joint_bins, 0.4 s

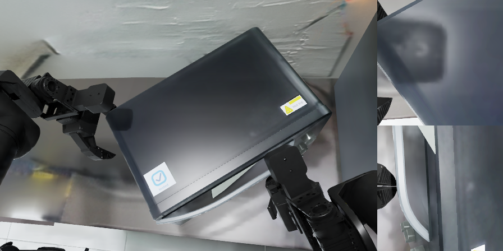R joints 117 -169 -75 -115 -110 8 -79, 269 140 209, 45 27 -85, 51 -86 0, 0. L joints 110 105 83 -60 20 -22 -72, 359 513 198, -12 -34 -93, -99 1 12, 88. Camera 153 196 883, 33 19 -92, 8 -98 -18

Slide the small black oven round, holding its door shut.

125 127 128 128 126 132 126 0 130 123 128 125 137 129 127 221
